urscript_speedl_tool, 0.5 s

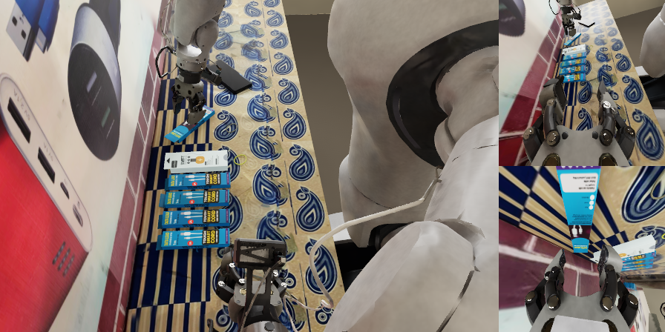R -176 742 817, -18 95 -24, 81 1 -58, 63. L -5 599 313, -15 29 95, 97 22 9, 57. Camera 797, 0 76 65, 100 0 0

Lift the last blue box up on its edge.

speedl(in_tool([0.010, -0.002, 0.028, 0.00, 0.00, 0.00]), a=5) # right
rq_move(126) # right
speedl(in_tool([0.003, 0.000, 0.009, 0.01, 0.01, -0.10]), a=5) # left
rq_move(123) # left
